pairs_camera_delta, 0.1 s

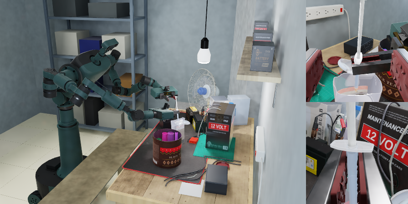R 136 57 1680, 88 -7 48, 48 9 -87, 5. L 110 -18 1736, 38 38 -84, -93 13 -36, 44. Camera 832, 0 -94 -34

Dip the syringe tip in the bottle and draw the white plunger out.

R: position x=+1 y=-12 z=-6 rotation rx=+2.6 ry=-0.5 rz=+1.5 grip=-5 | L: position x=+0 y=-9 z=+7 rotation rx=+1.2 ry=+0.4 rz=+0.4 grip=+1
